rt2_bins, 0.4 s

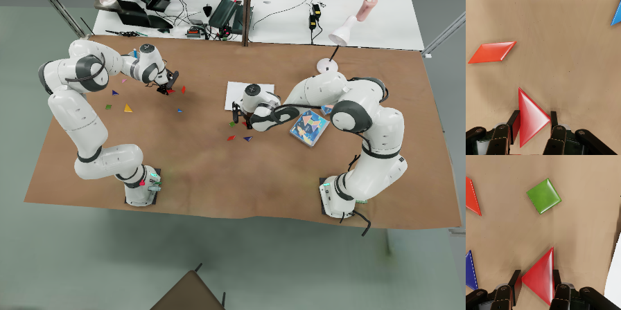R 361 -39 14, 0 0 -100, 99 11 0, 40. L 569 478 12, 0 0 -100, -94 34 0, 40. Camera -209 18 1172, 31 2 -95, 6 -100 0

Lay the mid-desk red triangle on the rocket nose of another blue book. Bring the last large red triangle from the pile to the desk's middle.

0 132 114 162 129 129 131 254 122 114 156 128 129 122 255
